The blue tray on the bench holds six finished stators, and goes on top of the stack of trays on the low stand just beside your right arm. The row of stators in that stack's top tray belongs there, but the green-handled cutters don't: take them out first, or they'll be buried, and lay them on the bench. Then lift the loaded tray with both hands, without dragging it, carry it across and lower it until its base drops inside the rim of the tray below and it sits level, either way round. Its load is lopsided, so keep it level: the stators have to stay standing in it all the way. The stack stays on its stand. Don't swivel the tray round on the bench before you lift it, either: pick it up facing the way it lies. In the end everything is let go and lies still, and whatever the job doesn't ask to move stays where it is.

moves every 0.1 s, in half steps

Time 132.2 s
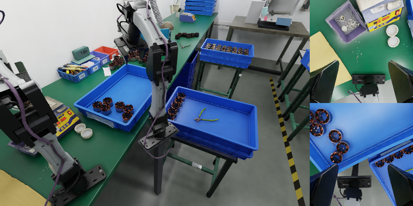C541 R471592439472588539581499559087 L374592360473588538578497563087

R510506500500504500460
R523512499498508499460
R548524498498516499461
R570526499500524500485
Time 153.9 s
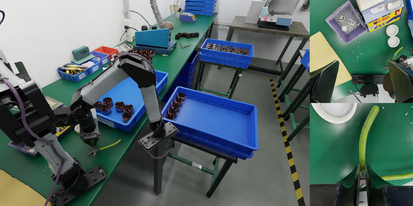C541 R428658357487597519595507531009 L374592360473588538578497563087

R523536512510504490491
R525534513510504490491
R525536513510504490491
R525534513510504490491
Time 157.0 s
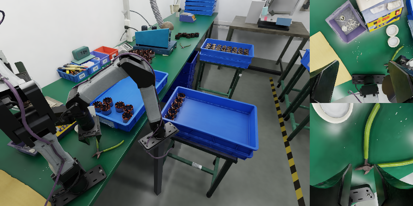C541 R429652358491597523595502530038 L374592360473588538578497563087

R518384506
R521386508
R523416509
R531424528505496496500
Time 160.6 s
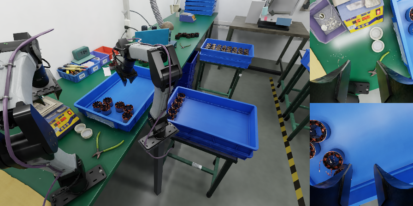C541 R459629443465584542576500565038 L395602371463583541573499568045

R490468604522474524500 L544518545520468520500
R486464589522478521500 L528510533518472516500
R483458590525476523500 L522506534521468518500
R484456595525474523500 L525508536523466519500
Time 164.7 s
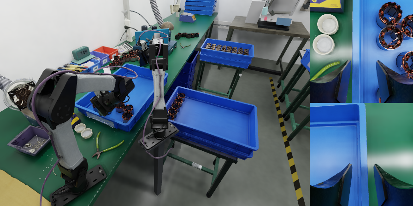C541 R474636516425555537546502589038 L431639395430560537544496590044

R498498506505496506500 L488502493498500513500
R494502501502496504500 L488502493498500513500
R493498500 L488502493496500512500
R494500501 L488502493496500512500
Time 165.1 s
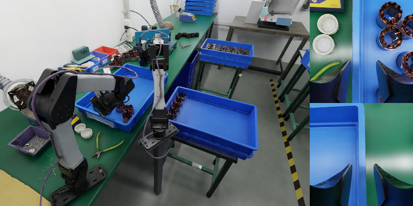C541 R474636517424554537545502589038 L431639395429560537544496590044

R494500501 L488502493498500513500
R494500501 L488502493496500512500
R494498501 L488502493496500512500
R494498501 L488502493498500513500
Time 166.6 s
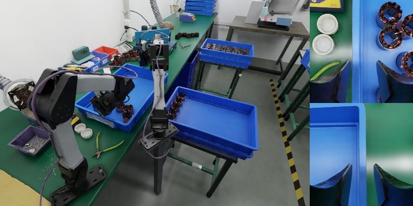C541 R473636517423553537544502590038 L431640395430560537544496590048

R497530500 L486536489496500512505
R500542497 L486542489496500512500
R498538499 L487542490498500513500
R499524502 L489528494499500512500
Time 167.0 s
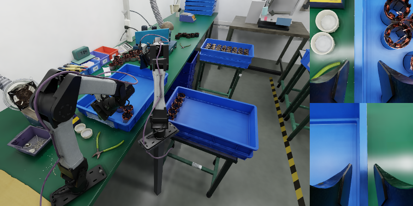C541 R473642516423553536544503590038 L431645393429560536544498590050

R499520502 L491522496500500510500
R499520502 L491518496500500510500
R500526497 L489522494499500512500
R500524497 L489524492499500512500
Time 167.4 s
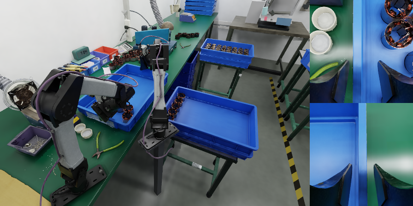C541 R473644517423553537544502590038 L431648394429560537544497590050

R500522497 L489522492499500512500
R500520497 L489518492499500512500
R498520499 L489516492499498512500
R500516497 L489512492499498512500
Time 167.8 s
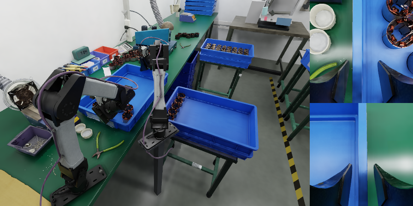C541 R473646517423553537544501590038 L431651394429560537544496590050

R500514497 L487510490499500512500
R500512497 L487506490498500513500
R500512497 L487504490496500512500
R499514494 L489500492496500512500
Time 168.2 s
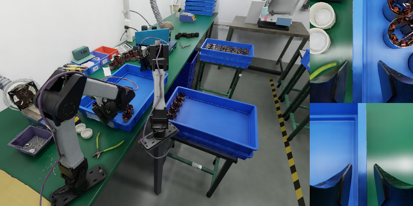C541 R473646517423552537544501590038 L431651393429560537543496590050

R499512494 L489500492498500513500
R499512494 L489500492498500513500
R499510494 L489500492496500512500
R498510496 L486500492496500512500
R501510496 L486500492498500513500
R501510496 L486500492496500512500
R498510496 L486500492496500512500
R498510496 L486500492496500512500
R499510494 L486500492496500512500
R499510494 L486500492498500513500
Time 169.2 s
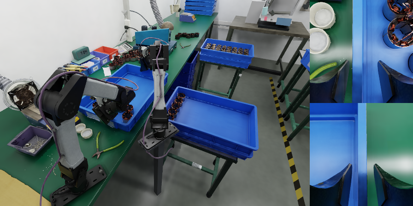C541 R473647517423552537544501590038 L431651393429560537544496590050

R499510494 L487500490497500510500
R499510494 L489500492498500509500
R499510494 L492500491497500508500
R500508497 L492500491497500508500
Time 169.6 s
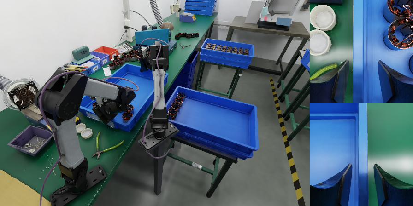C541 R473647517423553537544501590038 L430651394428559537544497590050

R498504499 L492500491497500508500
L493502492498500506500
L494502491498500506500
L494502491496500505500
L494502491496500505500
L494502491496500505500
R500502500500500500462 L494502491496500505460
R500500500500500500462 L494502491496500505460
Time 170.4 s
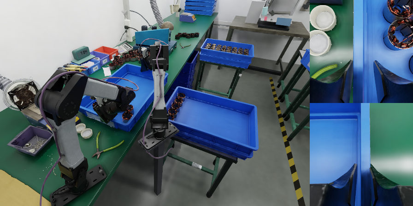C541 R473648516423553536543503590020 L430651394428558537544497590035

R502498504501502498480 L494502491496500505465
R504498505502502497483 L495502494498500506483
R504498505502502497483 L495502494499500504483
R504498505502502497483 L495502494499500504483
R503480510508502499490 L494490501503500502490
R502460514513502500490 L496476509510500500490
R500442517517500500490 L495466514515500503490
R497424520523500502490 L491454518519500504490
R499424522523500502490 L491456518519500504490
R499426522523500502490 L491456518519500504490
R497426520523500502490 L491456518519500504490
R497426520523500502490 L491456518519500504490
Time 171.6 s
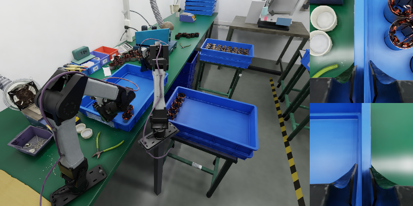C541 R473648516423552535543503590018 L430651393428558537544498590018

R497426520522500501490 L491456518519498504490
R497426520523500502490 L493456517519498504490
R499426522523500502490 L493458517518498503490
R499426522523500502490 L493458517518498503490
R497426520522500501490 L493458517518498503490
R497426520523500502490 L493458517518498503490
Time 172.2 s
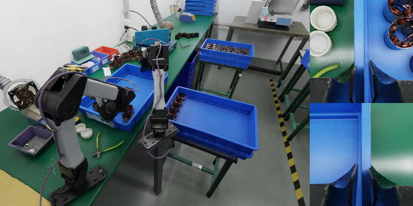C541 R473648516423552535543503590018 L430651393428558538545498589018

R499426522523500502490 L493458517516498505490
R499426522523500502490 L493458517516498505490
R497426520523500502490 L495458516516498505490
R497426520522500501490 L493460517516498505490
R494420518522498504490 L496460519518498503490
R493416517522496507490 L497462520519496501490
R489410514522496507490 L501462523520496500490
R486406512521494508490 L501464526521496498490
R483402510523494509490 L504464528521496498490
R484398508522494511490 L504464528522496497490
R484400508523494509490 L504464528522496497490
R486400509523494509490 L504464528522496497490
R486400509523494509490 L504464528522496497490
R486400509523494509490 L504466528522496497490
R487400510523494509490 L504466525521496498490
R486400509523494509490 L504466525521496498490
R486400509523494509490 L503466527521496498490
R486400509523494509490 L503466527521496498490
R487402510523494509490 L504466525521496498490
R487402510523494509490 L504466525521496498490
R487402510523494509490 L503466527521496498490
R487402510523494509490 L503466527521496498490
R487402510523494509490 L503466527521496498490
R487400508520494510490 L503456527521496498490
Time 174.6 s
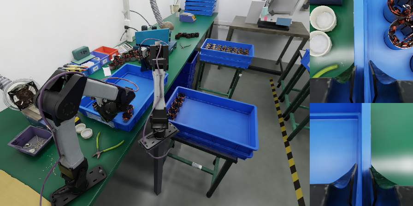C541 R473647516423552536543502590018 L430651393428558538545497589018

R490400507518494509490 L501446526521496498490
R489400504516496509490 L499432524520496500490
R490408500511496508490 L499418524520498500490
R491410498507496508490 L497404520516498502490
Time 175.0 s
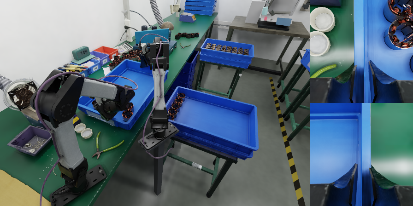C541 R473639516422551537543499590018 L431648394429558540544493589018

R492408497505496506490 L497390520516498502490
R500410497504498505490 L498386523516500502490
R508424496501500506490 L499388524515500503490
R526442499499504504490 L502402531514504505490
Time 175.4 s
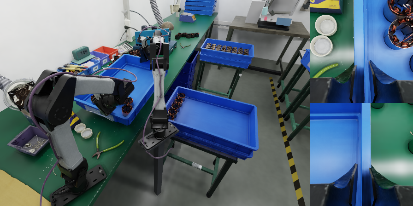C541 R473628517422550538542497591018 L431639395429558540544492589018

R542460501496508505490 L504412538511508506490
R568478503495512504490 L507426548511512506490
R585490506494516505490 L511434556508516506490
R597496507495518504490 L514444562508520506490
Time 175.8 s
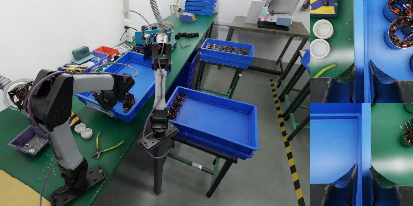C541 R481625518424550542547498588018 L433635398431558544549493587018

R604496510496520505490 L514450568508520506490
R589496511498518503490 L514456565509518504490
R590494512498520503490 L517458567509518504490
R595494513500522503490 L521460570509518504490
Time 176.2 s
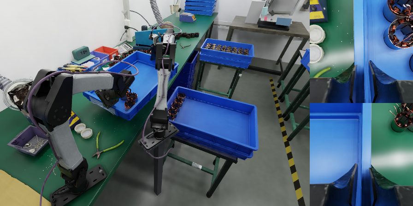C541 R493625518427550546554500584018 L435634402435558549557494582018

R597494514500522503490 L521462573509518504490
R606498511500524503490 L526466576509520504490
R613500509502526501490 L528470580509522504490
R613502509502526501490 L529472579508522503490
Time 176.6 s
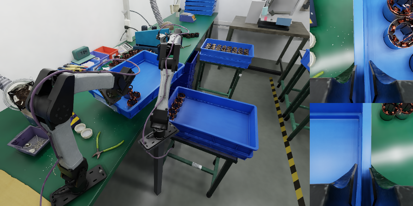C541 R506625518431550552560500580018 L438634408440558555564493577018

R615504506500526500490 L531472580508522503490
R616506501499528502490 L533472579506524505490
R613508499499526502490 L533474577506524505490
R615508496499526502490 L535476578506524505490
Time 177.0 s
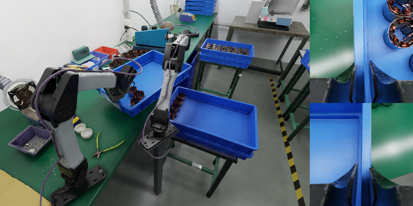C541 R518625517436550558567500574018 L441634413445558560570493571018

R615510493499528502490 L536476576506524505490
R613512492499526502490 L537476575504524505490
R615514486499528502490 L539474576506526505490
R616514484499528502490 L541472575506526505490
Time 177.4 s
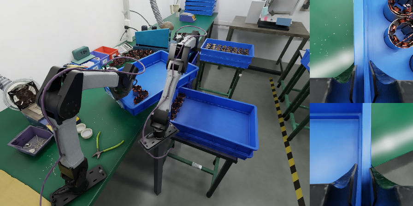C541 R534626515442550564574500567018 L446635420451559564577494564018

R609514484499526502490 L538470573509524504490
R609508484500526500490 L541466575511526506490
R611508480500528500490 L543462576512526504490
R597508482499526502490 L538460573512524504490
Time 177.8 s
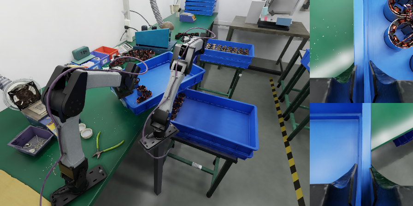C541 R547627511448551569580500560018 L451636424457559568582494557018

R601510478499526502490 L543460574512526504490
R599510476499526502490 L542460571512526504490
R586510481499522502490 L537460567512522504490
R581512481499522502490 L537460565512522504490
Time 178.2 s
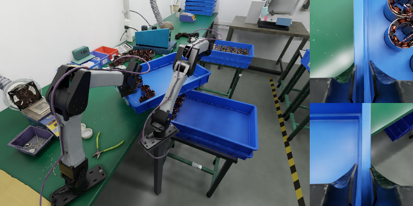C541 R557627508453551573584500554018 L455636427462560571586494551018

R575512483499520502490 L534460562512520504490
R569514484499520502490 L529460561514520505490
R558514488499518502490 L526460559514518505490
R556514489499516502490 L524460558514518505490
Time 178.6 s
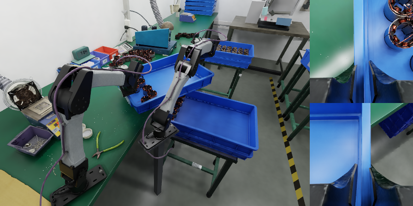C541 R562628505456551574586501550018 L457637429465560572587494548018

R554512490499516502490 L524458558514518505490
R553510492499516502490 L524456558514518505490
R553510492499516502490 L524456558514518505490
R550510492499516502490 L523456557515516503490
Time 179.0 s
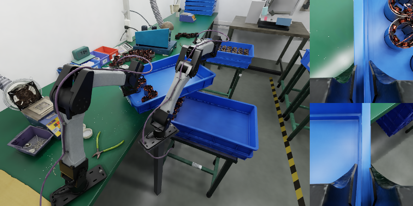C541 R565628504458551575587501549018 L458637430466560572588495546018

R550512492499516502490 L524458555515516503490
R550514492499516502490 L524460555514516505490
R546514494499516502490 L522458554514516505490
R544514495499514502490 L521458553514516505490
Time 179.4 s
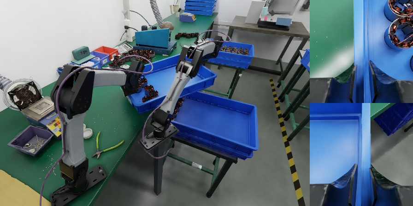C541 R567628503459551576588501547018 L459637430467561572589495545018

R538514499499514502490 L518458550514514505490
R536514499499512502490 L516458552514514505490
R536514499499512502490 L516458552514514505490
R536514499499512502490 L516458552514514505490
R536514499499512502490 L516458552514514505490
R536514499499512502490 L516458552514514505490
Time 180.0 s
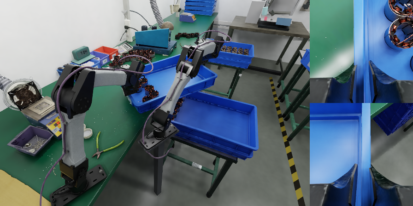C541 R567628503459551576588501547018 L460637431467561572589495545018

R530514500499512502490 L514458548515514503490
R519514504497508500490 L510458540515512503490
R507516508 L506462532513508502490
R501516508 L504464528513506502490
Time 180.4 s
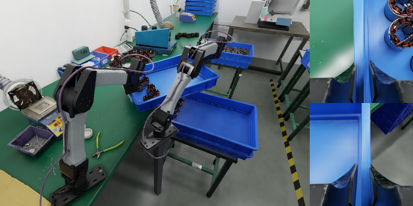C541 R571628502462550578590501543018 L461637433469560574591495542018

R501516508 L504464528513506502490
R501516508 L504464525512506501490
R501516508 L504466525512506501490
R510520503497504500490 L509464532513508502490
R520522497496508502490 L512462534513510502490
R540524487496512502490 L522460541513514502490
R556528474494516501490 L531458545516518502490
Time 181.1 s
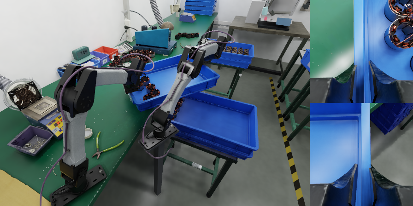C541 R573627501463550579591501541018 L462636435470560575591495540018

R575532459494520501490 L542458551516522502490
R587536450494522501490 L548458553516524502490
R570532459494518501490 L543458546517520500490
R569526457494518501490 L544454548518520499490
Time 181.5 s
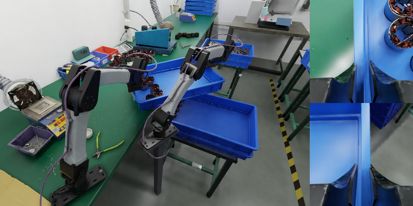C541 R584629495470550581594502533018 L467636438476560576595496532018

R568526456494518501490 L544450548518520499490
R563526459494516501490 L540446550520520500490
R568528451494518501490 L548444550521522498490
R573532445496520502490 L550442550521522498490
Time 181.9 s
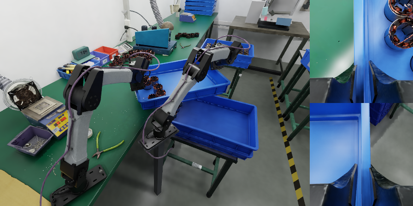C541 R591629490476550583596503527018 L471636441481560578596496526018

R565532449496518502490 L546442549522522497490
R569532444496518502490 L550440550522522497490
R570526439496520502490 L555438550524522495490
R562524446496518502490 L549434551525522496490
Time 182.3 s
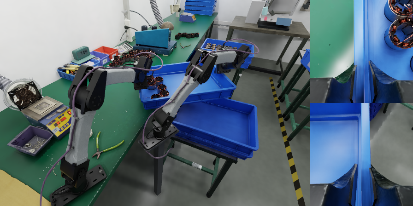C541 R602631480484551585599504517018 L477637444488560579599497516018

R563528442496518502490 L552434551526522495490
R564530438496518502490 L555432550526524495490
R556530444496518502490 L549430551526522495490
R559532437496518502490 L554428552526524495490
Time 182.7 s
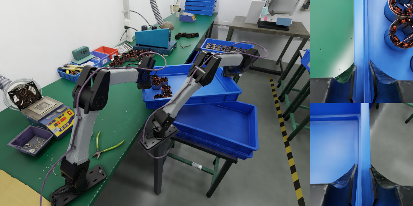C541 R611632472491551586600504508018 L483637445495561579600498508018

R562530434496520502490 L558428550526524495490
R553526442496516502490 L553424549528522493490
R555526436496518502490 L557422547528522493490
R554528430496518502490 L558420546528524493490
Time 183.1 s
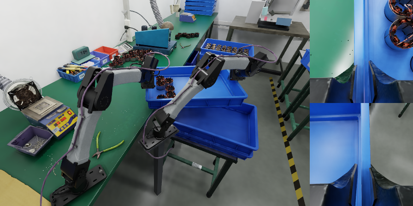C541 R618632464497551586600504501018 L489638447501561579600498501018

R548528438498516503490 L554418545529522491490
R548530431498518503490 L558418543529524491490
R549530427496518505490 L562416544529524491490
R543530435496516505490 L557414544529524491490
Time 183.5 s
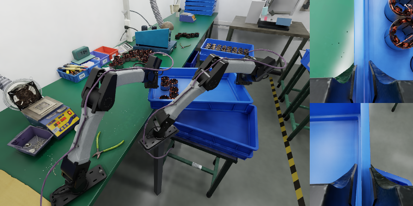C541 R626634452506551586599505491018 L496638448507561579600499492018

R544526430498518503490 L562412544530524490490
R543526428498518503490 L564414542531526488490
R538526436498516503490 L558412543531524488490
R538526429498516503490 L564412542532524487490
